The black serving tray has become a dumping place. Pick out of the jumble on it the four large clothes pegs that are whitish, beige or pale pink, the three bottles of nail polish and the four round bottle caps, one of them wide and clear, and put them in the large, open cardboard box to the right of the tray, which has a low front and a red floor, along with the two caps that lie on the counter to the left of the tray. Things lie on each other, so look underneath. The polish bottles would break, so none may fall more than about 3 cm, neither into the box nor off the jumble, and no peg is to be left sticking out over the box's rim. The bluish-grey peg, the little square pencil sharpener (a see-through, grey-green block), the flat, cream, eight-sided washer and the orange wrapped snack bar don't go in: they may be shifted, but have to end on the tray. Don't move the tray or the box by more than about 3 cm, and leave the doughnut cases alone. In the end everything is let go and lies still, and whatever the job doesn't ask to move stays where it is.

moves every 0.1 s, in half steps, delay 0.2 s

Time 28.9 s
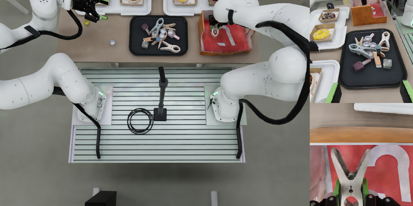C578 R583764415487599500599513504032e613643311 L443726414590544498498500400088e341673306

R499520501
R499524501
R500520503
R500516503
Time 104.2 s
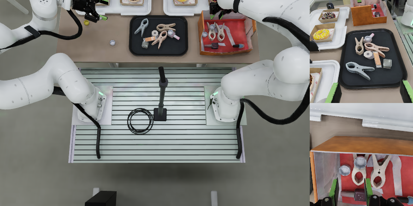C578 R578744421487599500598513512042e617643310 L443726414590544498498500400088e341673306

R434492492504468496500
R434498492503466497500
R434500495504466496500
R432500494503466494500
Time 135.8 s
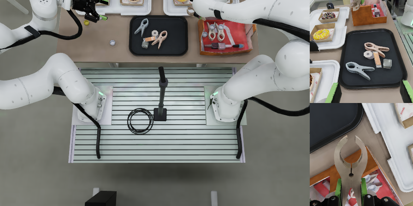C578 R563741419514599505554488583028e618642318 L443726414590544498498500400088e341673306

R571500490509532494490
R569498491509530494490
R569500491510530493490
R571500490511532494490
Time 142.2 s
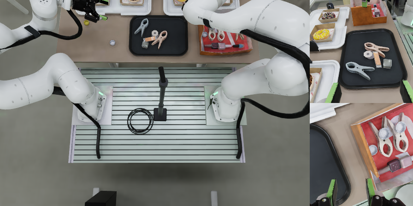C578 R548741412513599505593490464047e607642314 L443726414590544498498500400088e341673306

R431508503499512507500
R431512503499512507500
R433518506499512507500
R435526505499512507500
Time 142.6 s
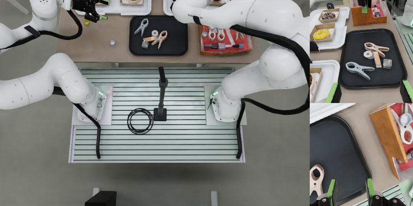C578 R534743412508600503590494456047e602641322 L443726414590544498498500400088e341673306

R438532505499510507500
R465520507499506504500
R474518505500506503500
R476522504500508503500
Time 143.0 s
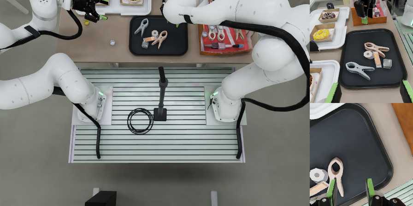C578 R522748412504600501587497450047e597642329 L443726414590544498498500400088e341673306

R469530502499506504500
R474524505
R482514507500504503500
R486512503
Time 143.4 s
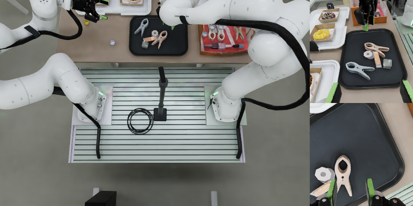C578 R517753412502600500585498447047e595642333 L443726414590544498498500400088e341673306

R486512503500504503500
R490510504
R491510506
R490512504
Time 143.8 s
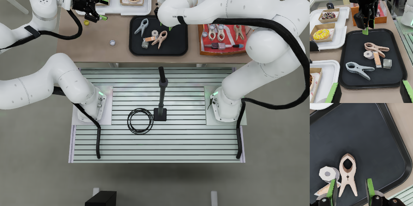C578 R514755412501600500583499445047e593643336 L443726414590544498498500400088e341673306

R489512506501502501500
R494506506
R500502506
R501500504
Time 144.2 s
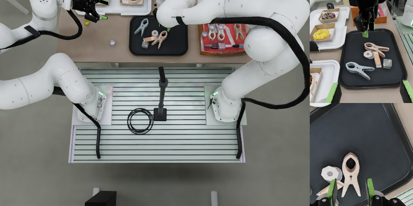C578 R512757412500600500583500444047e592643337 L443726414590544498498500400088e341673306

R501500504
R501500504
hold
hold
hold
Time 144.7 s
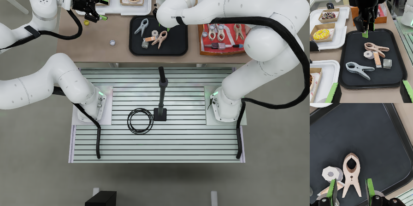C578 R512756412500600500583500444047e592643338 L443726414590544498498500400088e341673306

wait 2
R500530500
R500558500
R500568500
R499544501
R500526500
R500526500
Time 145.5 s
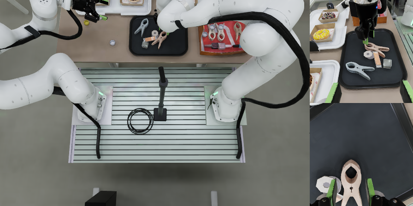C578 R513768413500600500583500444047e590644342 L443726414590544498498500400088e341673306

R499530499
R499522501
R500514500
R500514500
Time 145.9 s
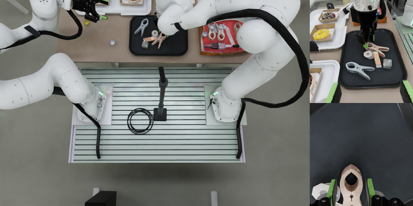C578 R512773413500600500583500444047e588645345 L443726414590544498498500400088e341673306

R500516500
R500516500
R500514500
R500508500
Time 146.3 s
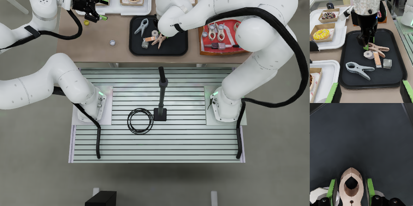C578 R512776413500600500583500444047e587646346 L443726414590544498498500400088e341673306

hold
hold
hold
R501498499500500500460
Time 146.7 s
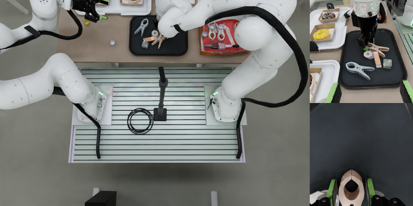C578 R512777413500600500583500444047e587646347 L443726414590544498498500400088e341673306

R501498499500500500460
R501500499500500500460
R500500497499500499461
R499500499499500499462
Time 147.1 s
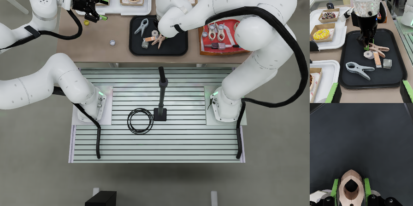C578 R513777413500600500583500444038e587646347 L443726414590544498498500400088e341673306

R500500500500500500462
R506482500
R514464495
R513422493
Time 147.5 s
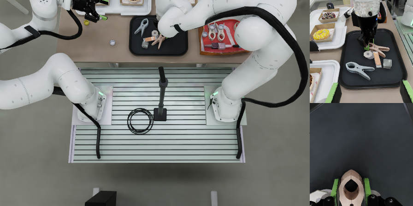C578 R513776413500600500583500444038e588645345 L443726414590544498498500400088e341673306

R509398494
R521388496
R540396495
R541430496
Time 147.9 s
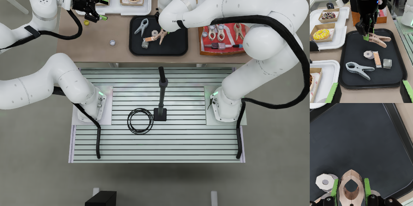C578 R515757412500600501583500444038e593643336 L443726414590544498498500400088e341673306

R530460496
R511492497
R506500500
hold
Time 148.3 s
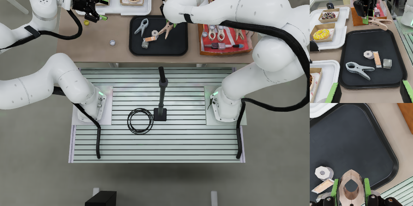C578 R522747412500600501583500444038e599641328 L443726414590544498498500400088e341673306

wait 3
R528490503500494500490
R558484508500488500490
R575478511503488500490
R568484509503486500490
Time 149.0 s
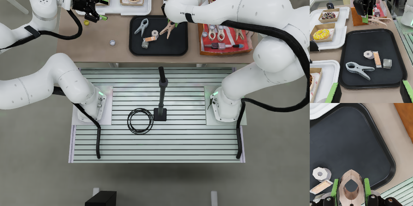C578 R528745413500600501585500448038e600641325 L443726414590544498498500400088e341673306

R565490509503486500490
R571492512503486500490
R572492511504486499490
R569496511504486499490
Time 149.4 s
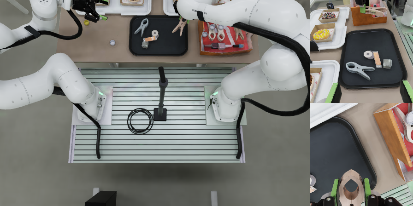C578 R542742415500600503590501457038e606642317 L443726414590544498498500400088e341673306

R568498512503486500490
R571500515503486500490
R571500512504486499490
R569500511504486499490
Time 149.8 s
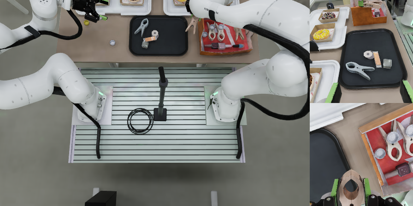C578 R557741417500600505594502467038e611643311 L443726414590544498498500400088e341673306

R569500511503486500490
R571500512503486500490
R571502512504486499490
R571502512504486499490
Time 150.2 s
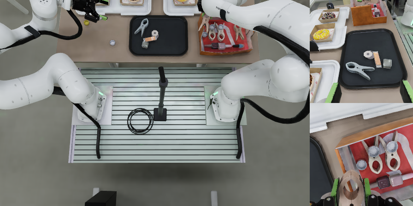C578 R571741419500600507597502477038e614644307 L443726414590544498498500400088e341673306

R571500512504486499490
R569500514504486499490
R568502512504486499490
R569504511503486497490
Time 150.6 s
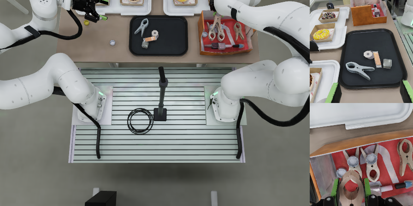C578 R586741422500600510599502487038e617645303 L443726414590544498498500400088e341673306

R571502512503486497490
R565518512504488499490
R558536511503490500490
R554546509501490499490e491494514
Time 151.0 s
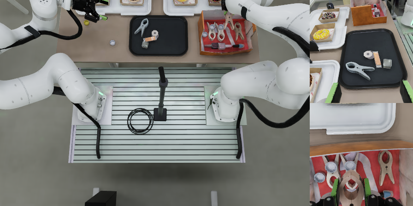C578 R600742424500599512600501497038e619646302 L443726414590544498498500400088e341673306

R534554509501492499490e487490527
R518564507
R506568503
R507540504
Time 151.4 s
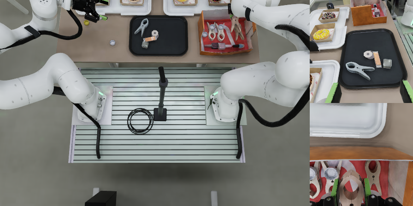C578 R608754425499599512600500502038e618645306 L443726414590544498498500400088e341673306

R504528504
R501530501
R501540501
R501532504
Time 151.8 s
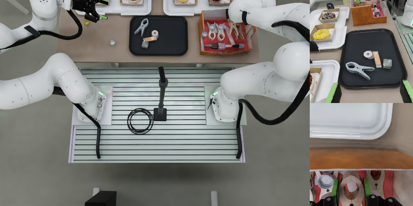C578 R608762425499599512600500502038e617643311 L443726414590544498498500400088e341673306

R501520504
R501516501
R500516500
R499516501
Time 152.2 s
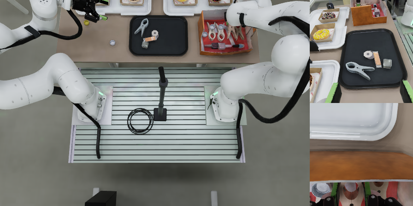C578 R608767425499599513600500502038e616642316 L443726414590544498498500400088e341673306

R500516503
R500512503
R500508503
R500504503
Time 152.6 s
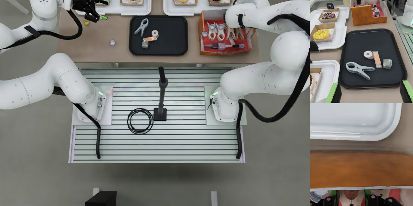C578 R608770425500599513600500502038e615642318 L443726414590544498498500400088e341673306

R501504501
hold
hold
hold
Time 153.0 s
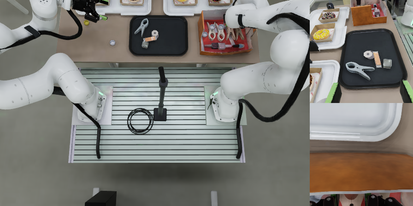C578 R608770425500599513600500502038e615642318 L443726414590544498498500400088e341673306

R499500501501498499514
R500500500501498499511
R500500500500500500511
R500498500500500500506
R500450500
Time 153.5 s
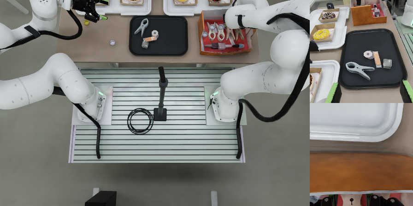C578 R608771425500599513600500503049e615642317 L443726414590544498498500400088e341673306

R499404499
R490374496
R485386493
R459428495497502500500
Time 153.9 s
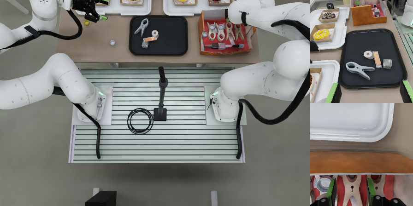C578 R608754426499599514600500503049e617644309 L443726414590544498498500400088e341673306

R442454495
R438474494497502500500
R438482496
R435492494497502500500
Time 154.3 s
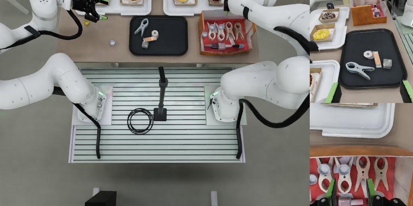C578 R597742425500599513600500502049e618646302 L443726414590544498498500400088e341673306

R428500495496502499500
R429502496496504499500
R431498498
R431500495497502500500
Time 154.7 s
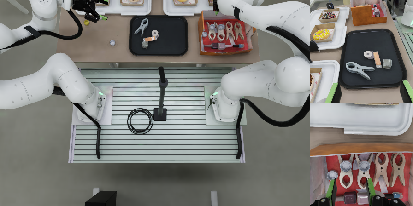C578 R583741424500599510600500500049e617645305 L443726414590544498498500400088e341673306

R431498495
R429498496497502500500
R431500495497504500500
R431500495
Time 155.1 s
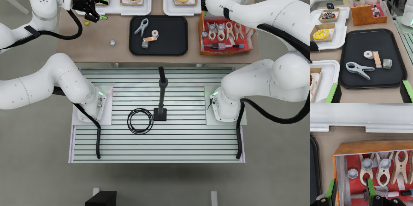C578 R568741423500600509600500499049e614643310 L443726414590544498498500400088e341673306

R431500495497502500500
R431500495
R429500496497502500500
R429500496497502500500
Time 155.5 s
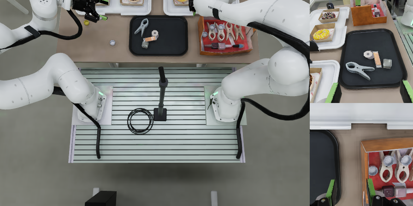C578 R554741421500600507600500498049e610642316 L443726414590544498498500400088e341673306

R431500495496502499500
R431498495
R429498496497502500500
R429500496497504500500
